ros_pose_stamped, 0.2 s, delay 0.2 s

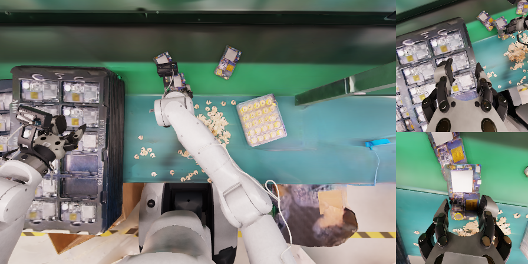R 504 21 43, 38 6 -93, 16 -99 0, 69. L 374 310 241, 64 -20 -74, -29 -96 1, 49. Camera 367 -63 854, -2 1 -100, 1 -100 -1
right_pose: {position: {x: 0.5038, y: 0.0214, z: 0.0430}, orientation: {x: -0.978, y: -0.080, z: -0.193, w: 0.014}}
right_gripper: {position: 0.0694}
left_pose: {position: {x: 0.3740, y: 0.3099, z: 0.2408}, orientation: {x: 0.923, y: -0.136, z: 0.357, w: 0.055}}
left_gripper: {position: 0.0487}

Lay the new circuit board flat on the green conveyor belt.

right_pose: {position: {x: 0.5443, y: -0.0207, z: 0.0378}, orientation: {x: -0.978, y: -0.078, z: -0.194, w: 0.014}}
right_gripper: {position: 0.0454}
left_pose: {position: {x: 0.3739, y: 0.3101, z: 0.2408}, orientation: {x: 0.922, y: -0.136, z: 0.357, w: 0.056}}
left_gripper: {position: 0.0499}
